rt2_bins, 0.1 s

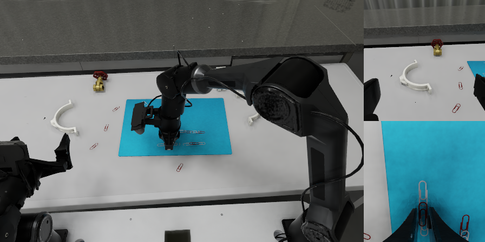R 264 17 21, -1 3 -100, 100 -2 -1, 8. L 181 295 150, 98 4 -19, 3 -100 -4, 100. Camera -148 -5 596, 64 -2 -76, -4 -100 0

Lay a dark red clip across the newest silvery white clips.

0 128 128 128 128 128 128 255 128 128 128 128 128 128 0
